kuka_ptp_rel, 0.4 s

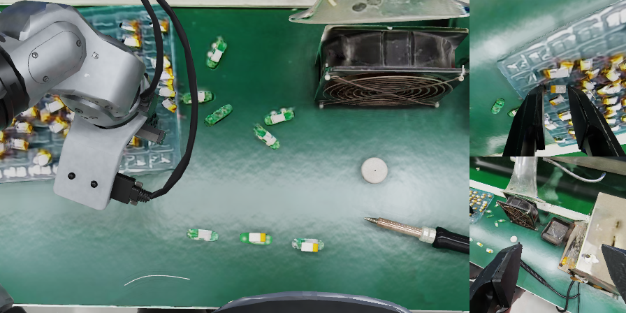R joints 39 -62 -97 -34 70 80 54, 165 -277 265, 72 34 -61, 39 -92 -5, 80. L joints -92 60 -102 3 41 -53 -36, 242 144 24, -1 -1 -100, 32 95 -1, 24. Camera 109 39 753, 14 1 -99, 3 -100 0

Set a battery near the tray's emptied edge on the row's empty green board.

R: GRIP(79.8)
L: PTP_REL {A1 0.58, A2 -0.28, A3 -0.05, A4 0.16, A5 0.58, A6 0.51, A7 0.34}
L: GRIP(24.2)
